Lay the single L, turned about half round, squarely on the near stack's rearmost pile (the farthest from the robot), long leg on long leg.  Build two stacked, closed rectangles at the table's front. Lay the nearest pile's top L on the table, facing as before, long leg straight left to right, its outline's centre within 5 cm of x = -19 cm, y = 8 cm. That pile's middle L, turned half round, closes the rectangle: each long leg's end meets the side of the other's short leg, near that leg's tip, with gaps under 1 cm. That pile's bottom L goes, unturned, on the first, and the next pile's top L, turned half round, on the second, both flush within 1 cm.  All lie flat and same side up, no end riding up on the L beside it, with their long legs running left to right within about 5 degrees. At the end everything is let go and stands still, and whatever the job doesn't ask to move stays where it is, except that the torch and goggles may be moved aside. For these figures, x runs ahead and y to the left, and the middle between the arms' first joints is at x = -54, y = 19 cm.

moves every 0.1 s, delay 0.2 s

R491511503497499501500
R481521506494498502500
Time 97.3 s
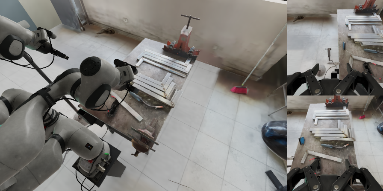C556 R477649362523587544586502449089e389602238 L361646428525586544587500451089e306602286

R472531510491497503500
R467536512490496504500
R465537512489496504500
R472528509491498504500
R472528509491498504500
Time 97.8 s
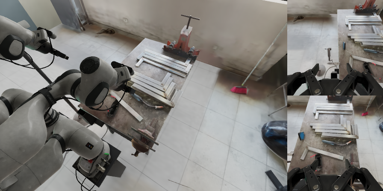C556 R469659365520591537589500454089e392600239 L361646428525586544587500451089e306602286

R471529509491498505500
R468533510490497505500
R473527509491498504500
R472528510491498504500
R471530511491498505500
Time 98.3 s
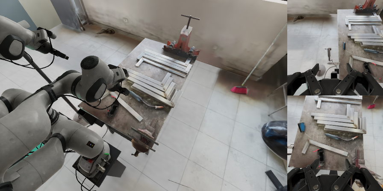C556 R459669368515595528590498457089e396595242 L361646428525586544587500451089e306602286

R468533513490498505500
R474527512492498504500
R474528513492498504500
R473529514492498505500
R470530516492498505500
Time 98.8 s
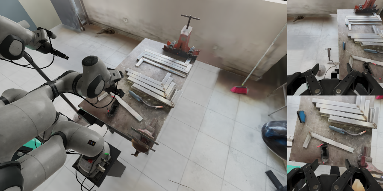C556 R448682370509598516593497462089e402587251 L361646428525586544587500451089e306602286

R475524515493498504500
R477522515493498504500
R480518515494499504500
R482516515495499503500
R484513514496500503500
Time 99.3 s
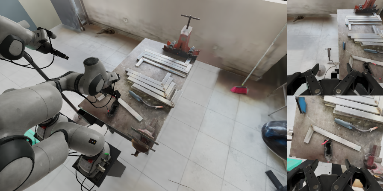C556 R440691373505600508594498466089e407581260 L361646428525586544587500451089e306602286

R485511512496500503500
R489506510498501502500
R491504510498501502500
R492503510
R491503509499501501500
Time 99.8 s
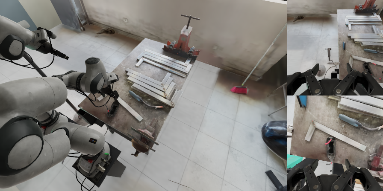C556 R436697375502600503595499468089e410577268 L361646428525586544587500451089e306602286

R490504509499501501500
R490504509498500502500
R491503509
R494501509
R495499508
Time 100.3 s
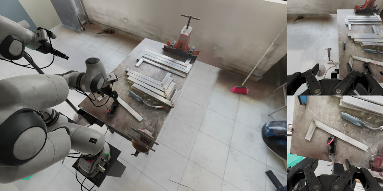C556 R433699375501600500595499469089e411576272 L361646428525586544587500451089e306602286

R496498507
R496497507
R496496506
R497497505
R498498503
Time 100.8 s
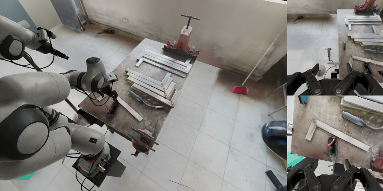C556 R433700377500600500595500469089e412576274 L361646428525586544587500451089e306602286

hold
hold
hold
hold
hold
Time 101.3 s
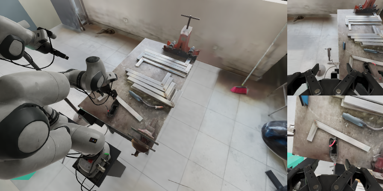C556 R432699378500600500595500469089e412575276 L361646428525586544587500451089e306602286

R500512500
R501524500500501500500
R501538500
R501549499
R501547497
R501549497
R501549497
R502544498
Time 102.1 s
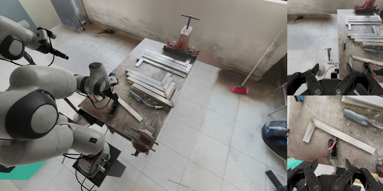C556 R432711378499600500595501468089e415574285 L361646428525586544587500451089e306602286

R502546497
R503547497
R504544497
R505541496
R506536496
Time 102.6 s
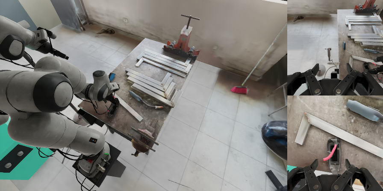C556 R431729379499600500594501467089e420574304 L361646428525586544587500451089e306602286

R506530497
R505524499
R505519501
R506515501
R507512501
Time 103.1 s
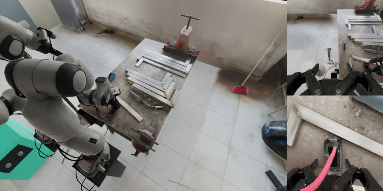C556 R431739377499600499594501467089e423577317 L361646428525586544587500451089e306602286

R508511500
R508508500
R507508500
R507508500
R506506500
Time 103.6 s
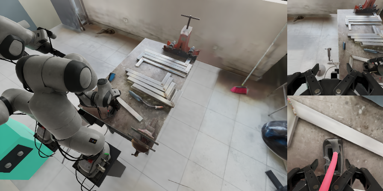C556 R431743377499600499594501467089e425579323 L361646428525586544587500451089e306602286

R506504500
R505502500
R505500500
R505500500501499499460
R505499500501499499460
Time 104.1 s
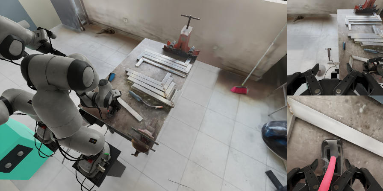C556 R431745378499600499594501467089e427580325 L361646428525586544587500451089e306602286

R504500499501499499460
R502500499501499499460
R500500498500500499468
R499500497500500500470
R499500497500500500470
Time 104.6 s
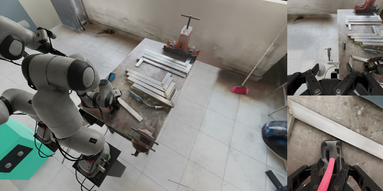C556 R433745378500600500595500467064e427580325 L361646428525586544587500451089e306602286

R499500497500500500470
R499500497
R499500497
R499500497
R499500497
R499500497
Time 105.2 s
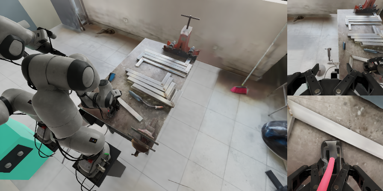C556 R433745378500600500595500467064e427580325 L361646428525586544587500451089e306602286

R499500497
R499500497
R499500497
R499500497
R499500498
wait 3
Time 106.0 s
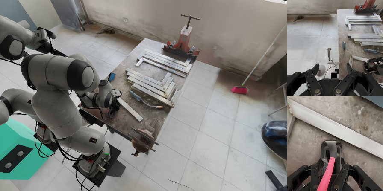C556 R432745378500600500595500468064e426580324 L361646428525586544587500451089e306602286

R498487497
R496473495
R497467510500498500490
R501461529501495500490
R506463539502493500490
R510468549502492500490
R511474555501491501490
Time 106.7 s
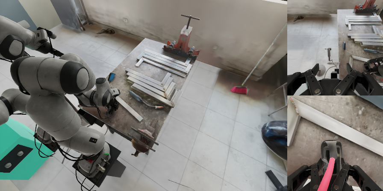C556 R430740378500600498595499469064e424578320 L361646428525586544587500451089e306602286

R511479558501491501490
R509485549501492501490
R508489550500493501490
R509491551500492501490
R510491558499492501490
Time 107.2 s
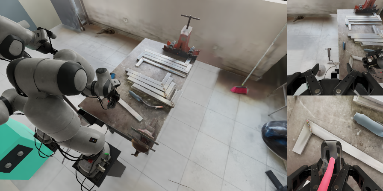C556 R432732393501600500597499476064e424577318 L361646428525586544587500451089e306602286

R509492550500493501490
R510492552500493501490
R510492553500493501490
R512491558499493501490
R511492550500494501490
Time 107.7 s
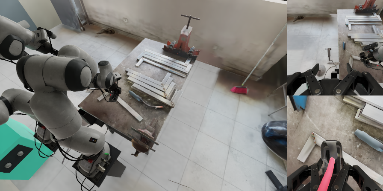C556 R434729406501600500598499482064e425580324 L361646428525586544587500451089e306602286

R512493552500495501490
R512493554500495501490
R514491558500495501490
R512492550500495501490
R513493552500496501490
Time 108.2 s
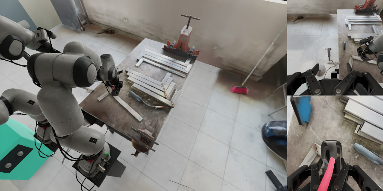C556 R436726422501600500599499486064e427584332 L361646428525586544587500451089e306602286

R514493554499496501490
R515491559500496501490
R513493551500497502490
R514493552500497502490
R514493553500497501490
